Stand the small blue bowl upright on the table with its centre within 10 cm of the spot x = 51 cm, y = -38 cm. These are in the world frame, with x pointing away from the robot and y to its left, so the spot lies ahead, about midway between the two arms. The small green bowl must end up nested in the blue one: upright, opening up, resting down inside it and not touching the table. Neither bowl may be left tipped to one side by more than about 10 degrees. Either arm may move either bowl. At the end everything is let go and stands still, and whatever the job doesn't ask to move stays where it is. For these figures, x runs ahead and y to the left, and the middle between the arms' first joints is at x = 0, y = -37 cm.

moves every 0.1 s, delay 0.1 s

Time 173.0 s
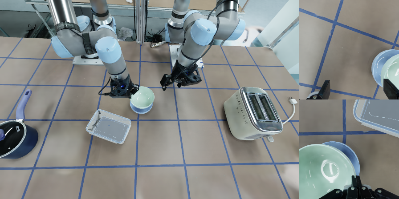C560 R482646338516599501401516497003 L535634345485599495408484463087

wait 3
R498507501
R497514501500500499498
R497526501501500498498
R496536501
R497538501
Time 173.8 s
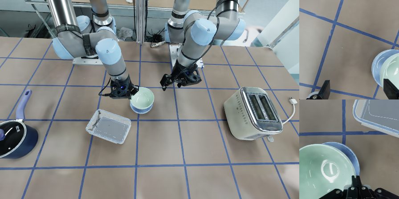C560 R482650338517599501401517497003 L535634345485599495408484463087

R498536501
R498529501
R499523501
R499515501
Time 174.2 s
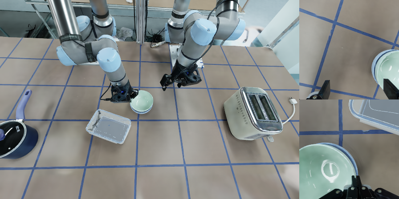C560 R481658338517598501402517497003 L535634345485599495408484463087

R499509501
R499504501500500499540
R499501501500500499540
R498494500500500499540
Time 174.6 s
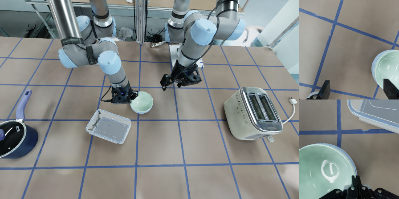C560 R481660339518598501402518497003 L535634345485599495408484463087

R497488500500500499540
R493472500500500500540
R490458500500500500540
R485445499500500500540
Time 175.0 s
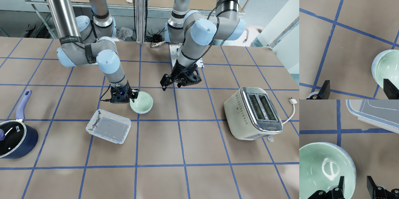C560 R480657339518598502402518497042 L535634345485599495408484463087

R481437499500500500540
R479439499500500500539
R478444499500500500525
R482457499500500500511
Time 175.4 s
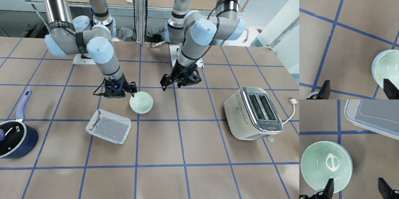C560 R477645339518598502402518497080 L535634345485599495408484463087

R486468500500500500506
R491479500
R495487500
R497492500
